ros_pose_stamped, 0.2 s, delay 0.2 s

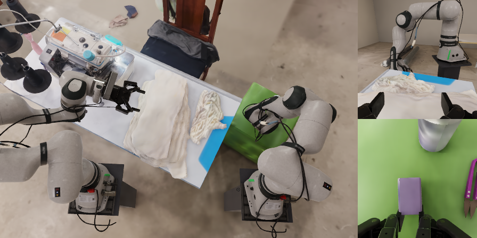R 471 -546 -344, 25 -7 -97, -29 -96 -1, 26. L 325 176 207, -17 -95 -25, -98 17 0, 89. Camera -152 -2 1289, 35 1 -94, 4 -100 0
right_pose: {position: {x: 0.4710, y: -0.5458, z: -0.3444}, orientation: {x: 0.980, y: -0.148, z: 0.129, w: 0.015}}
right_gripper: {position: 0.0261}
left_pose: {position: {x: 0.3251, y: 0.1758, z: 0.2066}, orientation: {x: 0.509, y: -0.606, z: 0.393, w: 0.469}}
left_gripper: {position: 0.0892}

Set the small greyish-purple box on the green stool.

right_pose: {position: {x: 0.4732, y: -0.5450, z: -0.3527}, orientation: {x: 0.980, y: -0.148, z: 0.131, w: 0.018}}
right_gripper: {position: 0.0643}
left_pose: {position: {x: 0.3251, y: 0.1758, z: 0.2067}, orientation: {x: 0.509, y: -0.606, z: 0.393, w: 0.469}}
left_gripper: {position: 0.0891}
